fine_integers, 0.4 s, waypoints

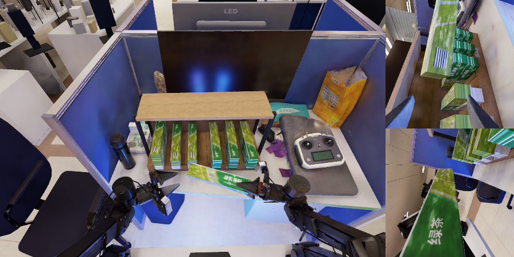R 218 -108 193, 24 97 -1, 23 -7 -97, 33. L 251 117 189, 47 -88 -9, -22 -2 -97, 62. Camera -84 36 849, 66 1 -75, -1 -100 -3
21837,-10840,19274,-15971,30,-3801,3328,25090,11669,18914,-7514,20517,-19808,6219

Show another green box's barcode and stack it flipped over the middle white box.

20847,-10028,18874,-15889,149,-1891,2246,24475,10477,18914,-4079,20905,-20409,6308
